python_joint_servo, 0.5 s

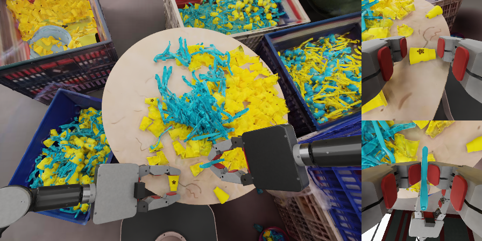R joints -64 82 -133 89 43 -82 -55, 411 -150 81, 2 49 -87, -99 -11 -8, 11. L joints -108 -97 124 -51 -69 53 99, 347 -26 24, -1 -84 -54, -99 10 -13, 66. Camera 393 9 668, 27 -10 -96, -7 -99 9
right.servo_j([-1.125, 1.430, -2.317, 1.559, 0.755, -1.423, -0.952])
right.gripper.move(0.011)
left.servo_j([-1.887, -1.690, 2.166, -0.888, -1.197, 0.924, 1.721])
left.gripper.move(0.066)

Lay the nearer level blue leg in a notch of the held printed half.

right.gripper.move(0.010)
left.servo_j([-1.890, -1.693, 2.164, -0.879, -1.199, 0.924, 1.730])
left.gripper.move(0.050)
